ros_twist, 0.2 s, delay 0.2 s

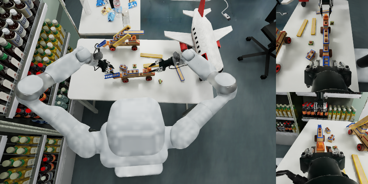R 515 -143 138, -2 87 -50, 100 2 0, 41. L 513 132 151, 1 -50 -87, -100 -3 0, 41. Camera -27 -25 1216, 32 -1 -95, -6 -100 -1

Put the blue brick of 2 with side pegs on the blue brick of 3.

right_twist: {linear: {x: -0.002, y: -0.114, z: 0.064}, angular: {x: 0.00, y: 0.00, z: 0.00}}
right_gripper: {position: 0.041}
left_twist: {linear: {x: 0.000, y: 0.000, z: 0.000}, angular: {x: 0.00, y: 0.00, z: 0.00}}
left_gripper: {position: 0.042}
